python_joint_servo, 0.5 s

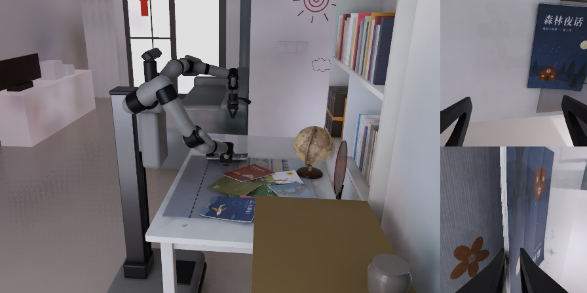R joints -28 -3 -71 -63 -69 -30 -15, 315 265 36, -9 79 -60, 0 61 80, 14. L joints -47 82 -42 -82 56 74 -41, 339 511 214, 1 -17 -99, 7 -98 17, 89. Camera 461 -1761 845, -8 94 -34, 100 9 0
right.servo_j([-0.492, -0.056, -1.240, -1.102, -1.211, -0.526, -0.254])
right.gripper.move(0.014)
left.servo_j([-0.820, 1.433, -0.740, -1.426, 0.982, 1.298, -0.721])
left.gripper.move(0.089)

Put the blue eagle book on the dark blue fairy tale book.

right.servo_j([-0.578, 0.193, -1.267, -1.344, -1.107, -0.525, -0.266])
right.gripper.move(0.022)
